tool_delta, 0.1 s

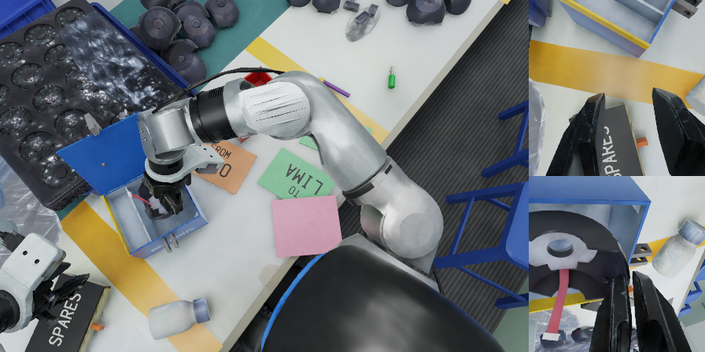R -158 560 122, -13 89 -43, 61 -27 -74, 3. L -292 532 15, 24 88 41, 86 0 -51, 30. Camera 690, 0 95 31, 100 0 0

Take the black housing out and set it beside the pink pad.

R490504481500498500497 L500500500500500500501
